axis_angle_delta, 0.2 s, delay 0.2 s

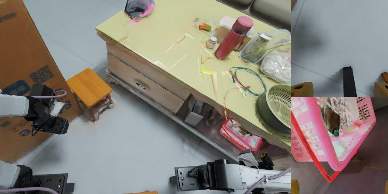R 85 -675 274, 76 -53 -38, 5 -53 85, 75. L 224 288 374, 6 -1 -100, -17 -99 0, 51. Camera -11 -5 1069, 49 -13 -86, -6 -99 11

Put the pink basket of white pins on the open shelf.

right position: -0.3 1.8 -0.7; rotation: 1.00 0.02 0.08 2.5; gripper: 7.5
left position: 0.0 0.0 0.0; gripper: 5.2
